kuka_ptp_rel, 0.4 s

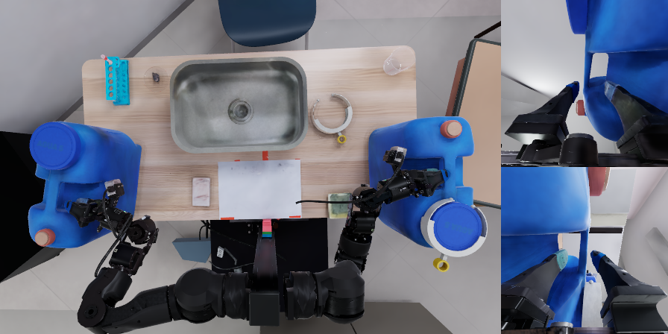R joints 5 20 13 114 -66 31 -70, 257 -433 366, 30 -95 -5, 0 -5 100, 38. L joints -35 -105 74 116 5 40 84, 203 503 367, 37 93 -4, -1 -4 -100, 42. Camera 304 0 1214, -2 5 -100, -3 -100 -4

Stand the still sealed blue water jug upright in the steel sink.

R: PTP_REL {A1 0.17, A2 0.34, A3 -0.13, A4 -0.01, A5 0.49, A6 0.94, A7 -0.45}
R: GRIP(0.0)
L: GRIP(42.1)
